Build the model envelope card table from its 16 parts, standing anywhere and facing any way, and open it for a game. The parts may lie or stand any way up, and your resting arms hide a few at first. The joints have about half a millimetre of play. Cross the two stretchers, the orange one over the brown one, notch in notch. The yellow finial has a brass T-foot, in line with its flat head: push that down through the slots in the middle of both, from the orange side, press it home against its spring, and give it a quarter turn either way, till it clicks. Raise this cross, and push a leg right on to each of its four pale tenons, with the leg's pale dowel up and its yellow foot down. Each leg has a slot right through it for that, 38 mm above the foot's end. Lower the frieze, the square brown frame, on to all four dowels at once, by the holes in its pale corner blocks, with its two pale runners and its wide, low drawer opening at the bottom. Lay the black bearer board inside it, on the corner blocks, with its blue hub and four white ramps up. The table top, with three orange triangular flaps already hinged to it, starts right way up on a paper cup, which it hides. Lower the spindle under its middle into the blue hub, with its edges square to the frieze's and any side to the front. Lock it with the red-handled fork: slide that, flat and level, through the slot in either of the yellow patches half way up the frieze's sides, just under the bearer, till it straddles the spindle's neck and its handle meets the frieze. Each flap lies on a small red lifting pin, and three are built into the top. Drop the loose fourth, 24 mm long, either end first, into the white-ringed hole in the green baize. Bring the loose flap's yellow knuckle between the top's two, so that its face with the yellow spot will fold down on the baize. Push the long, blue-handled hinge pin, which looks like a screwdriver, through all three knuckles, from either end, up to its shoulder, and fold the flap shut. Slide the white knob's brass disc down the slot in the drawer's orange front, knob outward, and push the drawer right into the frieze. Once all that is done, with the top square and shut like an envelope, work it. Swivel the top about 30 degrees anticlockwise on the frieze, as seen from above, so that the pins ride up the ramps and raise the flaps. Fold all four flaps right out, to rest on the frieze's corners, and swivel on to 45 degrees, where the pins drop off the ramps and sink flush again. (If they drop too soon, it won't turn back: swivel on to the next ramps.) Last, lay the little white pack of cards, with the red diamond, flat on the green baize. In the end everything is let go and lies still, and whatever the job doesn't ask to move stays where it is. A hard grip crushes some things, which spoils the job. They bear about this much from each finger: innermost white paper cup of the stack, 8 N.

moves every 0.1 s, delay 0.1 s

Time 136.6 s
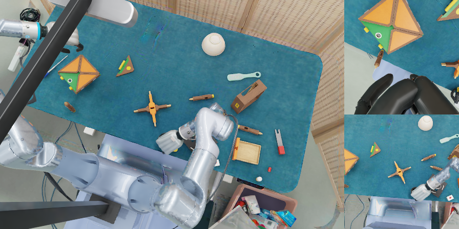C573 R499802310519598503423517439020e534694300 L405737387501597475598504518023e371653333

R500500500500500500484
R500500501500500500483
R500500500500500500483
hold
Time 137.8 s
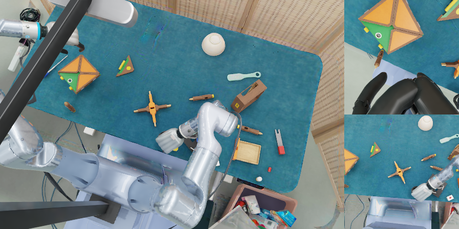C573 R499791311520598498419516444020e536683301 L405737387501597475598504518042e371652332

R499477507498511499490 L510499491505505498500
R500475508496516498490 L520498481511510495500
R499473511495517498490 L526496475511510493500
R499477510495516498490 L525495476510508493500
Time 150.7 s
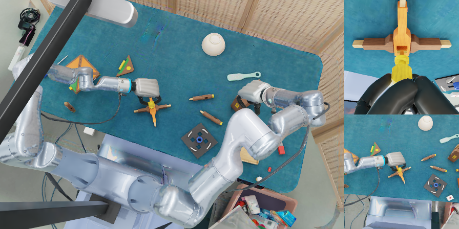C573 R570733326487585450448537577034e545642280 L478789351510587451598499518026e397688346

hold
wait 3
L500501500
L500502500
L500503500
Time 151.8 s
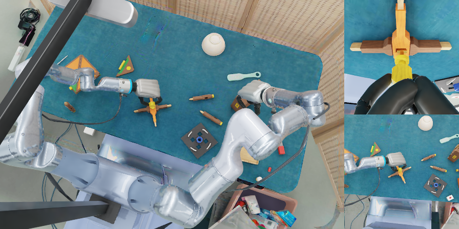C573 R570733326487585450448537577034e545642280 L479790351511587452598498518026e398690346

L497504499
L497504499
L497504499
L497504499
L497504499
L499502500
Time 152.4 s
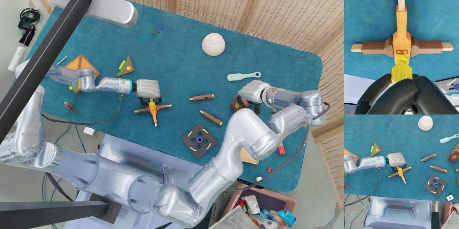C573 R570733326487585450448537577034e545642280 L478791351510587451598499517026e398690345

hold
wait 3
L500502500
L500505500
L500506500
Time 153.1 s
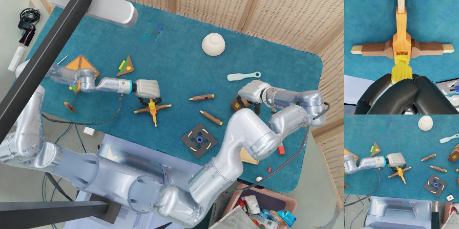C573 R570733326487585450448537577034e545642280 L478792351510587452598499518026e398691345

L500505499
L500502499
hold
hold
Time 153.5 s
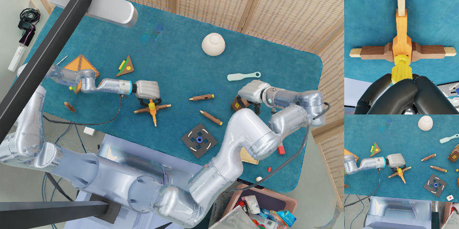C573 R570733326487585450448537577034e545642280 L478793351510587451598499518026e399692345

hold
L501502500
L501505500
L500504500
L500503500
L500503500
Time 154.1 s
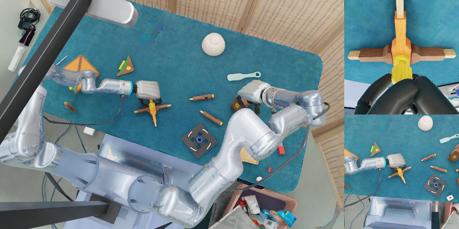C573 R570733326487585450448537577034e545642280 L478794351510587451598498518026e399693345

L499503499
L498503499
L498503499
L498503499
L498503499
L498503499
L498503499
L498503499
L498503499
L498503499
L498503499
L498503499
L498503499
L498503499500497501490
L498503499500494501490
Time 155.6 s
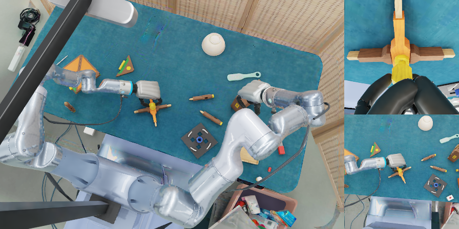C573 R570733326487585450448537577034e545642280 L479794351511587453598497518026e397695344

L497503499499489501490
L497503499498485501490
L496503498497483501490
L496503498496483501490
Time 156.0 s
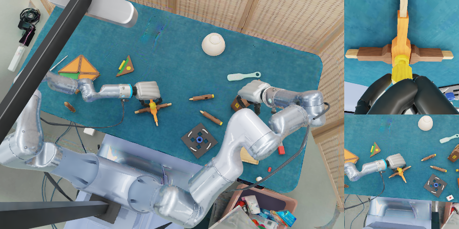C573 R570733326487585450448537577034e545642280 L479794352518589458594497533026e391699342

L497503497495482500490
L498503497496483500490
L498503496497484500490
L498503496498484500490
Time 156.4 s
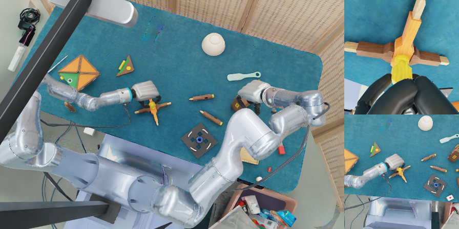C573 R570733326487585450448537577034e545642280 L478794352528587460584497554026e391702341

L498503496498484501490
L498503496498485501490
L499503495498485500490
L499503495498485500490
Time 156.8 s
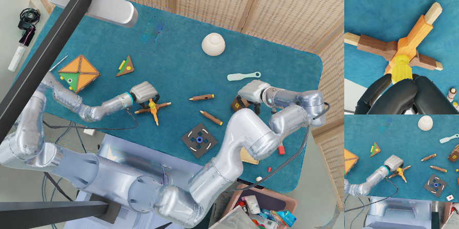C573 R570733326487585450448537577034e545642280 L478794352536587467570497571026e395706340

L499503495498484500490
L499503495498484500490
L499503495498485501490
L500503495498485501490
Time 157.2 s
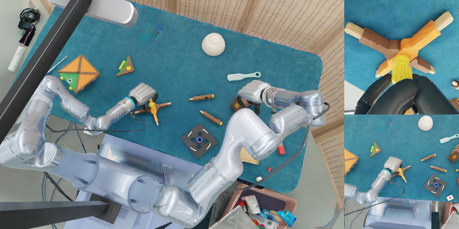C573 R570733326487585450448537577034e545642280 L478794352543587476553498585026e400713336

L500503495499485500490
L500503495499485500490
L500501495498491500490
L500499496498497501490
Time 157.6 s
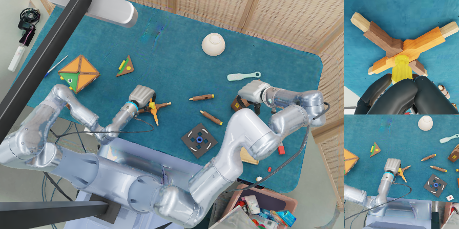C573 R570733326487585450448537577034e545642280 L477794352547587484536498593026e406718333

L500500497e505494504
Le504495504
hold
hold
